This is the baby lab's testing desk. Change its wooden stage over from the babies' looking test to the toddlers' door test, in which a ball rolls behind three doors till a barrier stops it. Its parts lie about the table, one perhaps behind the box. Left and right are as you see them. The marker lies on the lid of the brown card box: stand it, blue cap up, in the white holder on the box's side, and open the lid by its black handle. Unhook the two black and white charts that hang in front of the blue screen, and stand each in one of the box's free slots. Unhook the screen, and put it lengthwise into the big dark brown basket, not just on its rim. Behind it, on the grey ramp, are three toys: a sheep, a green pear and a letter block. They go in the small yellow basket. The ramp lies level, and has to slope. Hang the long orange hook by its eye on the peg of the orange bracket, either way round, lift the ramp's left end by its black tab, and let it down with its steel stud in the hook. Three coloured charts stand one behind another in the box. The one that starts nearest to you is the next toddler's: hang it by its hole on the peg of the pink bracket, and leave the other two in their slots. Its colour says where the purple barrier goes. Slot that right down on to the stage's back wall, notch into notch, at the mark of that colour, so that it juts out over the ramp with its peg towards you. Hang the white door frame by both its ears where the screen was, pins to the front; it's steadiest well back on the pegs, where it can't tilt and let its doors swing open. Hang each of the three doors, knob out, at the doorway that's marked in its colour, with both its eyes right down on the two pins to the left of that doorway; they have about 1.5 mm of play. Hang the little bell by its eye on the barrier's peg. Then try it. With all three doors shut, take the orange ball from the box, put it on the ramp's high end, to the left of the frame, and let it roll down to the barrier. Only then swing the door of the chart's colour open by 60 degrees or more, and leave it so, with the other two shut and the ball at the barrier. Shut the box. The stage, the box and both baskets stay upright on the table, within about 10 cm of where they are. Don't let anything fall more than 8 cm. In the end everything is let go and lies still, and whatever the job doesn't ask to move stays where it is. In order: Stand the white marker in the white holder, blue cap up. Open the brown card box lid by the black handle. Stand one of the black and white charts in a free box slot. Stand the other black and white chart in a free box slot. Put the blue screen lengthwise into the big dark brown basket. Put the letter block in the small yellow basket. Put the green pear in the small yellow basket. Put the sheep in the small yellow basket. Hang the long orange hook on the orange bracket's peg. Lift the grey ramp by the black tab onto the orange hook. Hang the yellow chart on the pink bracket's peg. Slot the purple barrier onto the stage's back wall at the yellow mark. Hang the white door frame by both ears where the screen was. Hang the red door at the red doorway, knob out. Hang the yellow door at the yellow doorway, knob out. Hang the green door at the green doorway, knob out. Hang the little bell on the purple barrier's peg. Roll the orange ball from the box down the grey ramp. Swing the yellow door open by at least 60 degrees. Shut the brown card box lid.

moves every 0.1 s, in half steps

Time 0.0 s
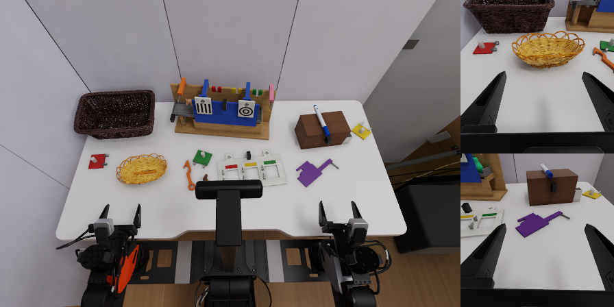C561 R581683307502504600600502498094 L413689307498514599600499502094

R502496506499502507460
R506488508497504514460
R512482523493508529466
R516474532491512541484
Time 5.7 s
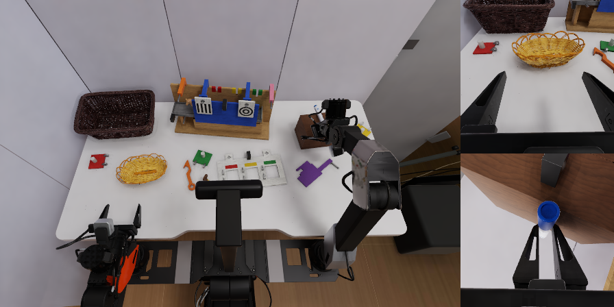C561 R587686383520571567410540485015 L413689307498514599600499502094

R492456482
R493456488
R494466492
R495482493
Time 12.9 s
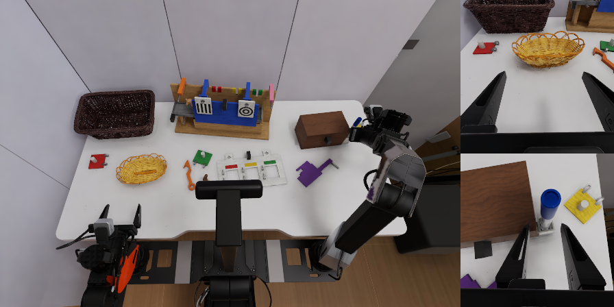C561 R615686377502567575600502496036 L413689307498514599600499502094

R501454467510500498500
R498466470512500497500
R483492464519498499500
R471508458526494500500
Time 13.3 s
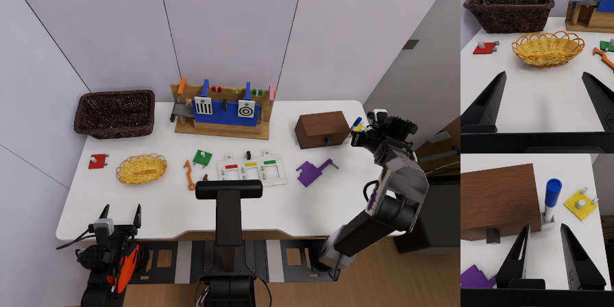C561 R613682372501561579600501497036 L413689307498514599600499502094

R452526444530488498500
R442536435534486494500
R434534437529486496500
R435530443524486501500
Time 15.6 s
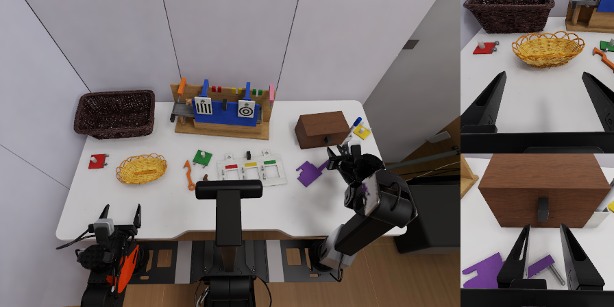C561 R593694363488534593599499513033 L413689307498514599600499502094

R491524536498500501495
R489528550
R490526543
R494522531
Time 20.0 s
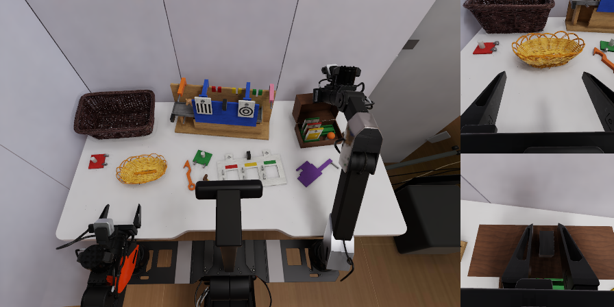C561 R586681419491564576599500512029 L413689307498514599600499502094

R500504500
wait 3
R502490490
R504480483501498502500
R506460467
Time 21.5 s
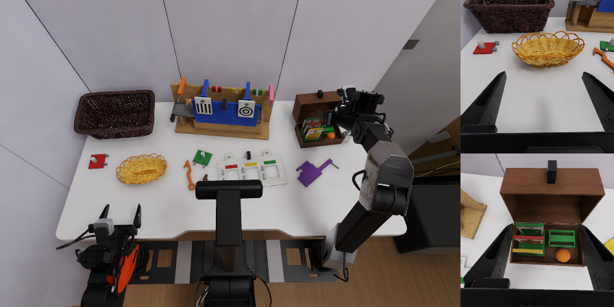C561 R587673385486557581599503515076 L413689307498514599600499502094

R493484366521502498500
R493488390519502499500
R490492411517504499500
R492494440513502501500
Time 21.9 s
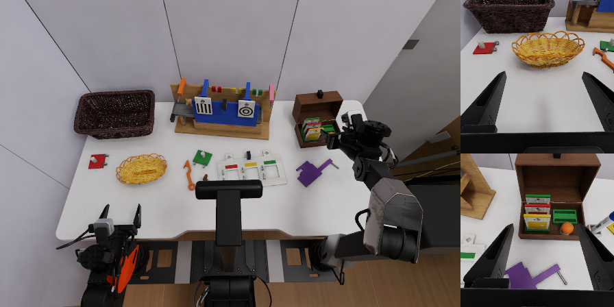C561 R585672366488549587599500514076 L413689307498514599600499502094

R494498459509502501500
R499496481
R499496492
R499496498
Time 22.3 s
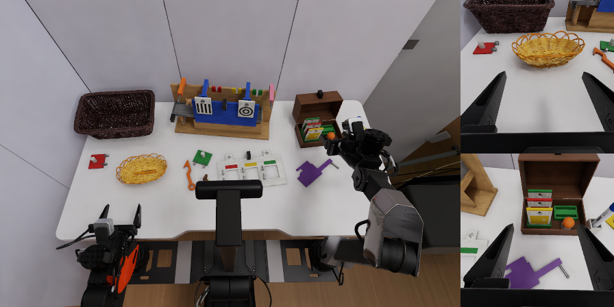C561 R585672363488546588599500513076 L413689307498514599600499502094

hold
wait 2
R491494499
R481490501500502500500
R452478505499504503500
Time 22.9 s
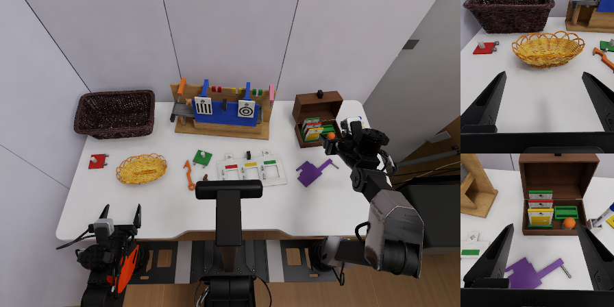C561 R584672363490546588599500511076 L413689307498514599600499502094

R431468507500506504500
R401458513499502503500
R385456521495502504500
R372456526494500502500
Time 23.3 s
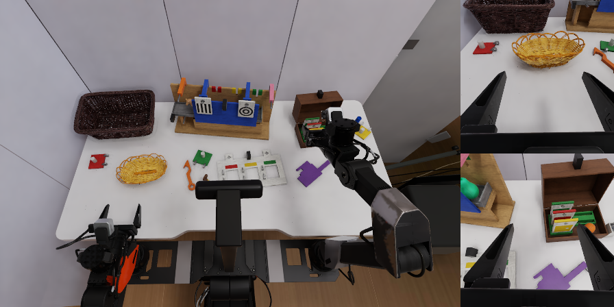C561 R565663366495548588600504503076 L413689307498514599600499502094

R368466528493500499500
R365474525494502496500
R362482522496504495500
R360490518500506496500
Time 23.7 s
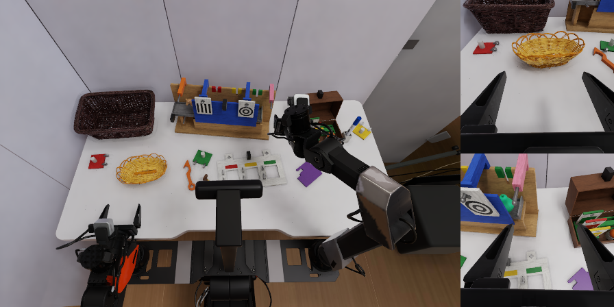C561 R544656369500549587600503498076 L413689307498514599600499502094

R359494516502506495500
R370502512503506492500
R380506509506506493500
R406514509504502494500
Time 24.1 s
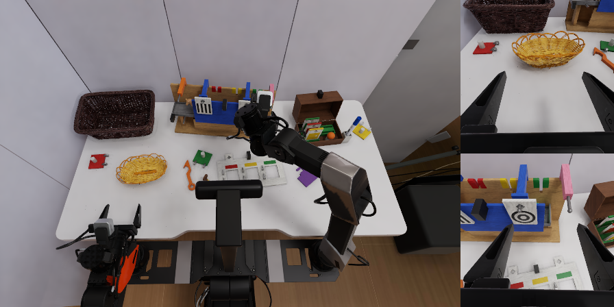C561 R519653371508543590600501491076 L413689307498514599600499502094

R426518510502500495500
R461522521
R480522530
R495520528
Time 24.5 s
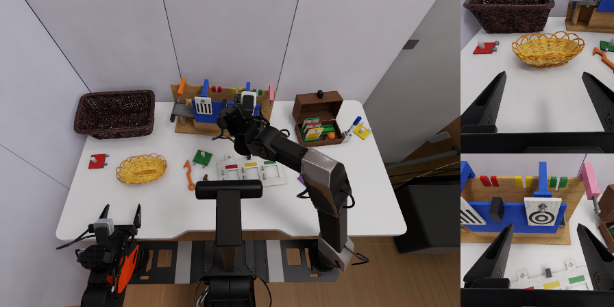C561 R512656374509542590600500490076 L413689307498514599600499502094

R501516528
R500512515
R500508506
R499506503
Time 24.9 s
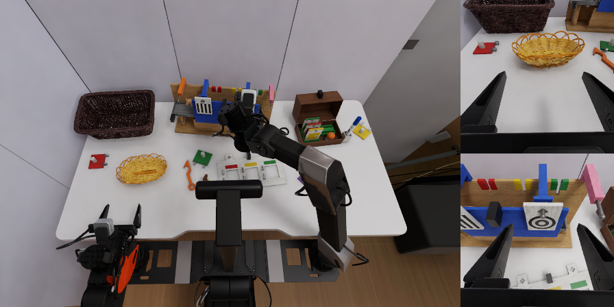C561 R512657377509542590600500490076 L413689307498514599600499502094

R498504501
hold
hold
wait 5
R501506513500500500494
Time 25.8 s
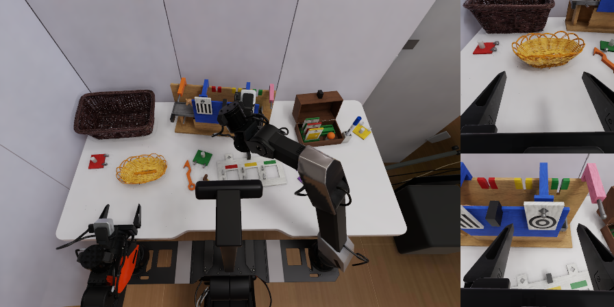C561 R512657377509542590600500491075 L413689307498514599600499502094

R501512523500500500494
R505520537
R504524546501502502500
R505522542
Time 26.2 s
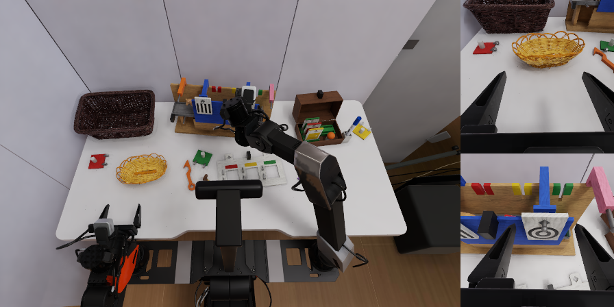C561 R512660384509542590600501490070 L413689307498514599600499502094

R502518530
R500508515
R500500506
R498496501502500499460
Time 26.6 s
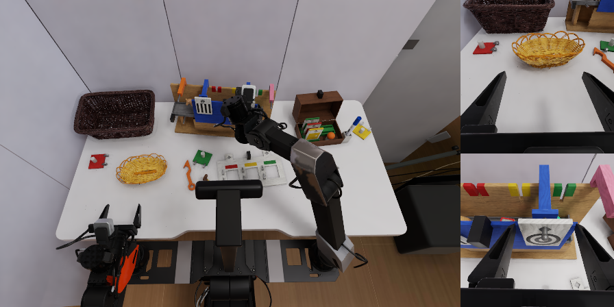C561 R513663387509543590600500490063 L413689307498514599600499502094

R500494500502500499460
R500496500500500500460
R500496500501500502460
R500496500501500502460
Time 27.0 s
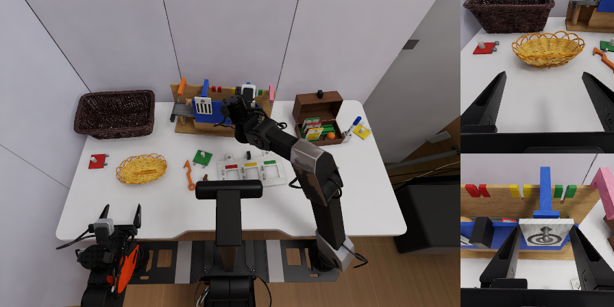C561 R512662387509542590600500490056 L413689307498514599600499502094

hold
R499494498
R499492498
R497492499
R497496499
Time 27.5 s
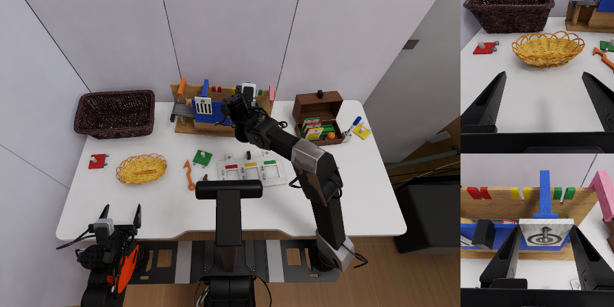C561 R512661387509542590600500490056 L413689307498514599600499502094

hold
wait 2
R500502496
R501502493
R499502483
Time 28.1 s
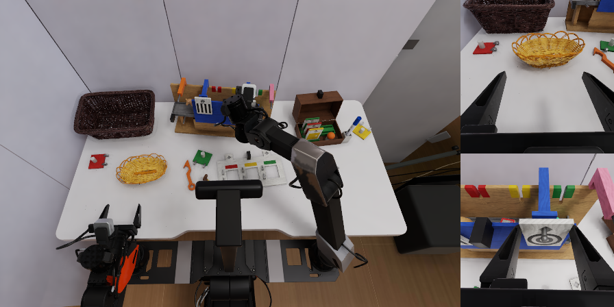C561 R513662387509543590599500490056 L413689307498514599600499502094

R495498474
R493496464
R495496457
R497494456
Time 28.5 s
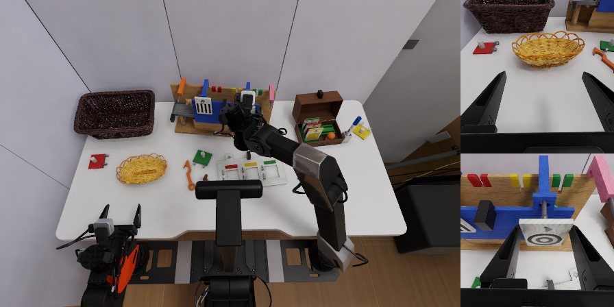C561 R512662380510543590599500490056 L413689307498514599600499502094

R497492456
R512482467499500498490
R526476478495500498490
R551456483491502495490
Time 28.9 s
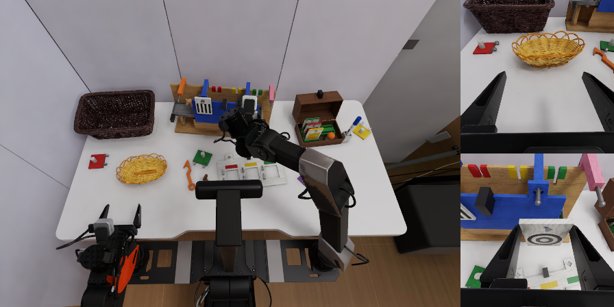C561 R515660374511545589599497490056 L413689307498514599600499502094

R571440483489502494490
R594434480484502494490
R607438476482502493490
R610456484482504493490
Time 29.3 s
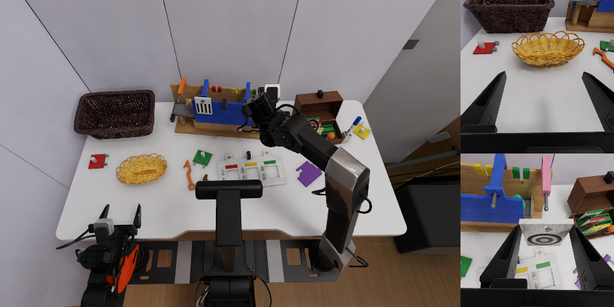C561 R532651370515556582599489490056 L413689307498514599600499502094

R605472490482504494490
R601494507483504496490
R600508521485504500490
R604518541490504502490
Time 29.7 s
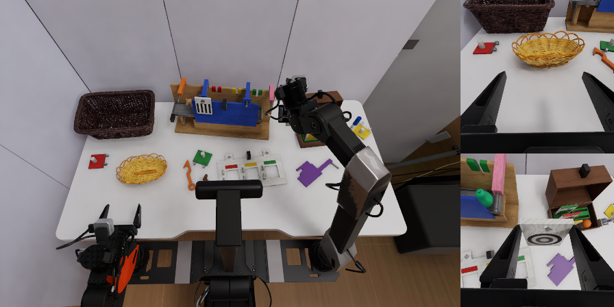C561 R552651373516565574599486491056 L413689307498514599600499502094

R608522556495502504490
R612524564
R616526564503504503490
R617526561508500503490
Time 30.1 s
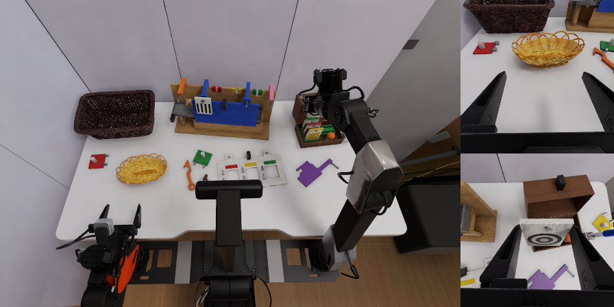C561 R570654384514565574599488492056 L413689307498514599600499502094

R620528558510500502490
R611532546512498503490
R600538540512496503490
R580550529510492504490
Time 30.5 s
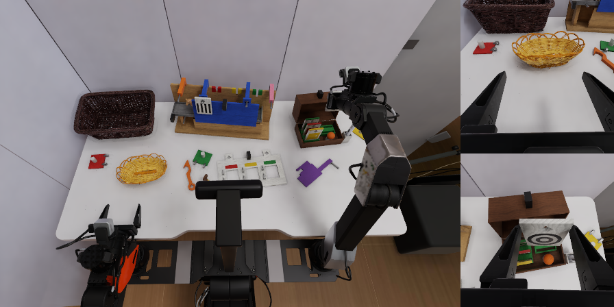C561 R593660395509558581600492495056 L413689307498514599600499502094

R562556524513490505490
R539568514514488507490
R525576507512486508490
R505584496513484510490
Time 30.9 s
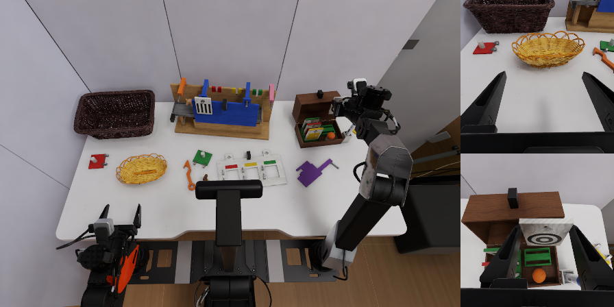C561 R599672398497548588600497505056 L413689307498514599600499502094

R493590488514484512490
R490588487506488508490
R496582491500494504490
R498556496
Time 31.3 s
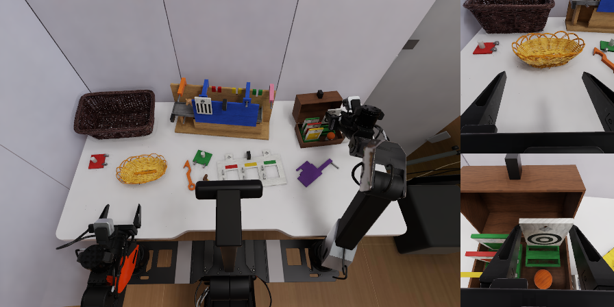C561 R598687397489543589599501512056 L413689307498514599600499502094

R501540497
R502520499
R500506500
hold
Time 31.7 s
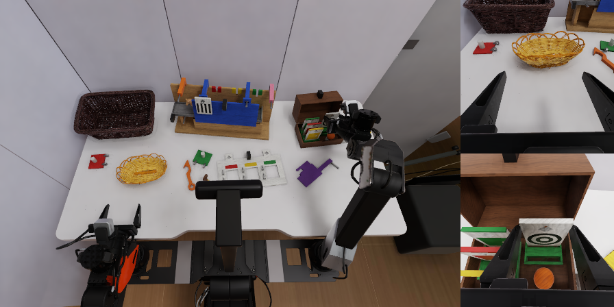C561 R598690396488544589599502512056 L413689307498514599600499502094

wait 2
R502502499503500501490
R504506498503500503490
R501514497
R501520497
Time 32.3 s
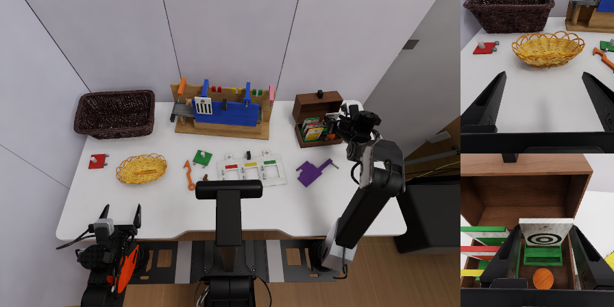C561 R598691396488542590599502512056 L413689307498514599600499502094

R497524499
R498526501
R498518501
R500512500
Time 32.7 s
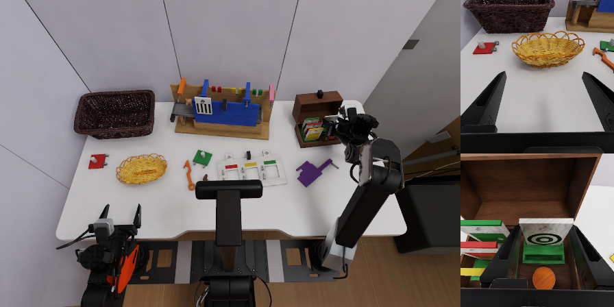C561 R598695396488542590599503512056 L413689307498514599600499502094

hold
hold
hold
R500500500500502500514
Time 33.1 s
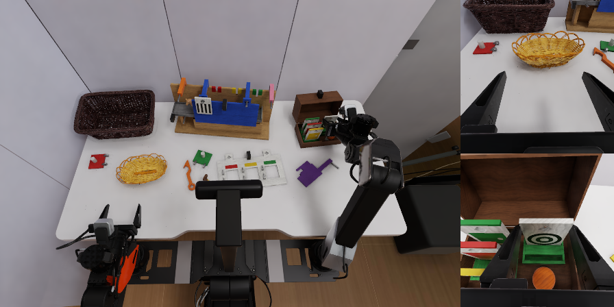C561 R598695396488542590599503512056 L413689307498514599600499502094

R500500500500502500508
R500500500500500500505
hold
hold
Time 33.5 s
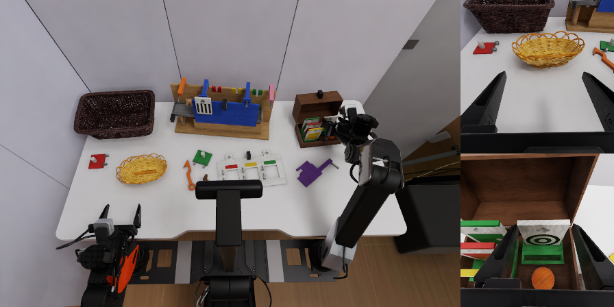C561 R599695396489542590599503511063 L413689307498514599600499502094

hold
R500488496
R502474490502500499500
R499460481
R492452475
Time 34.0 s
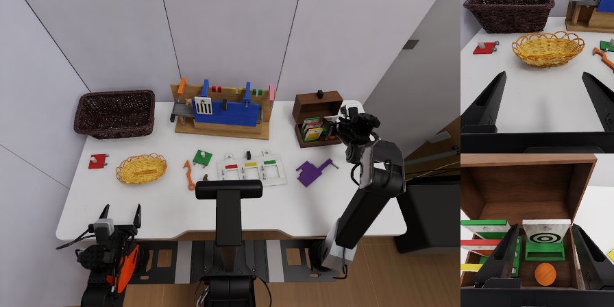C561 R598691394488542590599503512063 L413689307498514599600499502094

R482448467
R475448461
R451452460504502500513
R431454464508506499513
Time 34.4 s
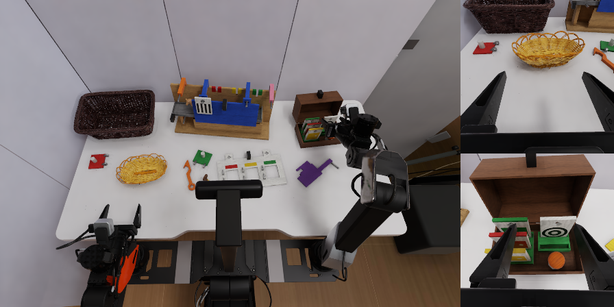C561 R592684387491542590600503509072 L413689307498514599600499502094

R400460458510504498508
R386460452513502499500
R378462447515498500500
R378464447515498500500
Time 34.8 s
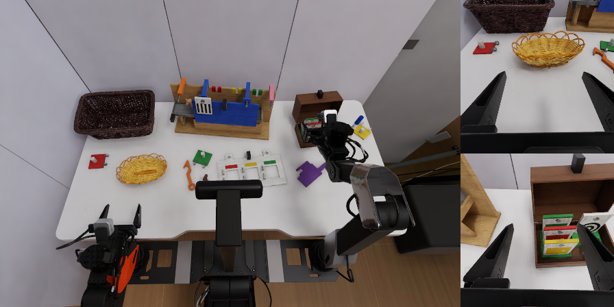C561 R570678379495535593600501505076 L413689307498514599600499502094

R375464455515498500500
R371464463515496500500
R370466475513496499500
R367470484510498498500
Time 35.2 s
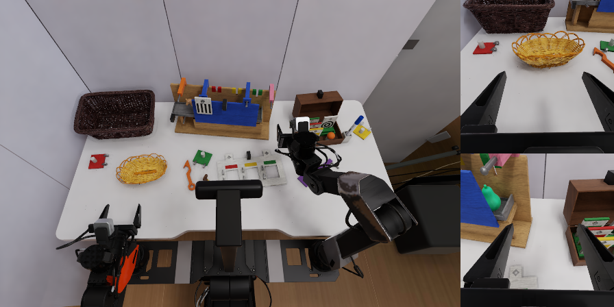C561 R550672372496527596600500505076 L413689307498514599600499502094

R366470496512500497500
R366476500509500496500
R363482506509502496500
R364484508511504495500
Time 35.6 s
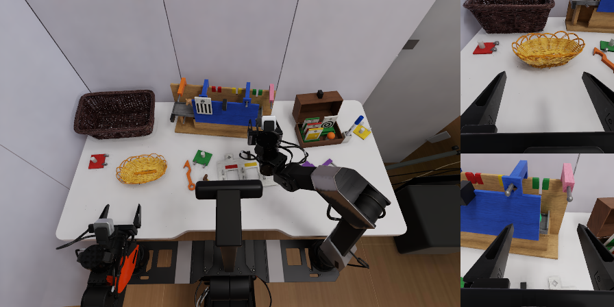C561 R525664372499518598600498501076 L413689307498514599600499502094

R362492506511506495500
R360500507508506494500
R358506508509508496500
R360512507512508497500
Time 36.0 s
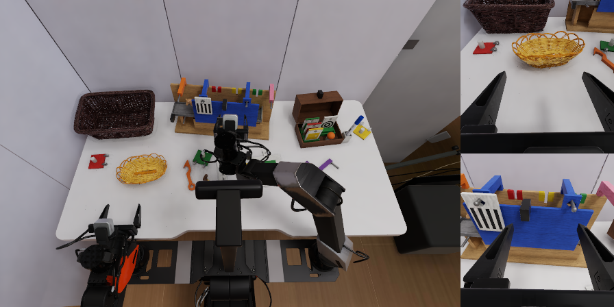C561 R497659373506508599600497494076 L413689307498514599600499502094

R370518507510506498500
R383522506509506501500
R411518510508504503500
R429516511506502504500
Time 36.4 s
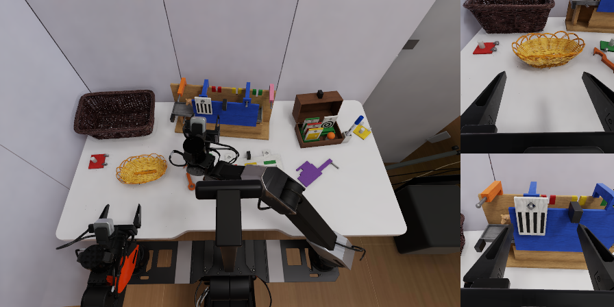C561 R478660373509502600600498491076 L413689307498514599600499502094

R461512525
R483510536
R498508536
R505504533
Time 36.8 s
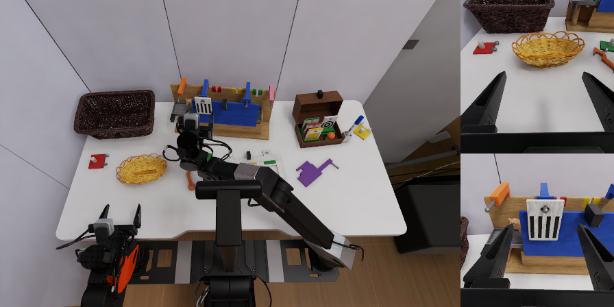C561 R473661379510501599599499490076 L413689307498514599600499502094

R503502518
R501502508
R499502503
R502502504
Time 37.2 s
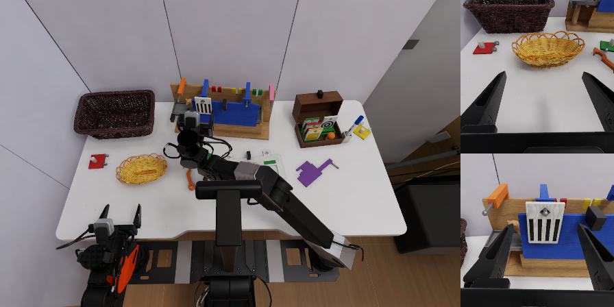C561 R473661380510501599599499490076 L413689307498514599600499502094

hold
hold
R504502514503500501493
R505504526502498499493
R507506543
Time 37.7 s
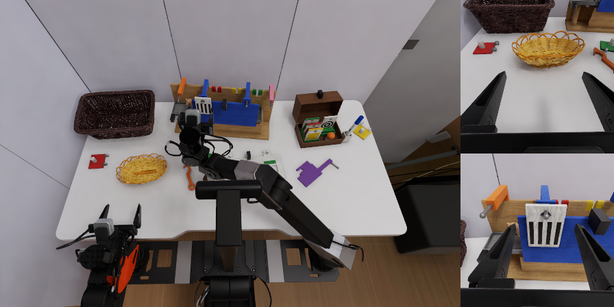C561 R474661384509500600600499491070 L413689307498514599600499502094

R509504553
R508504544
R505506533501502502500
R500506515
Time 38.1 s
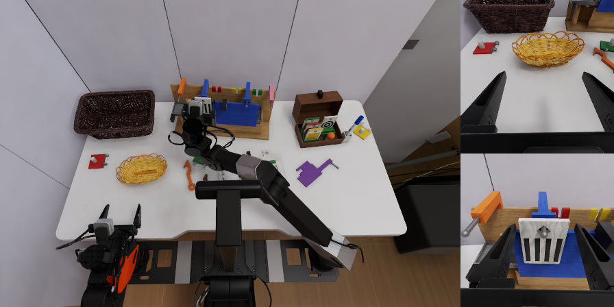C561 R475661391510499600600500490070 L413689307498514599600499502094

R498504505
R498502501500500500460
R500500500500500500460
R500500500500500500460
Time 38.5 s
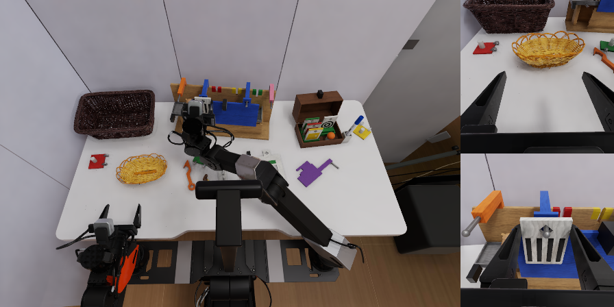C561 R475662392509499600600500491056 L413689307498514599600499502094

R500500500500500500460
R500500500500500500460
R500494500
R500488500
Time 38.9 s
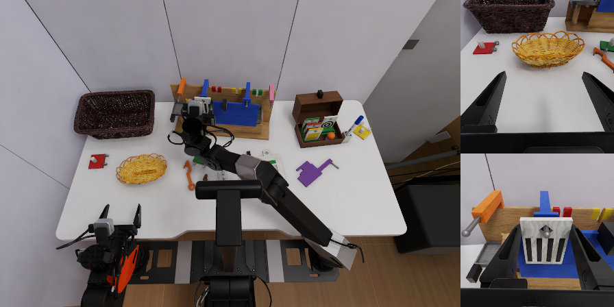C561 R475661392509500600600500491056 L413689307498514599600499502094

R500488500
R502492499
hold
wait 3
R500498489
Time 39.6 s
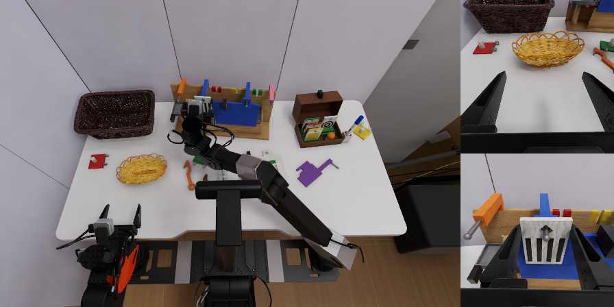C561 R475661392509500600600499491056 L413689307498514599600499502094

R500498478
R498496468
R494494461
R493496453
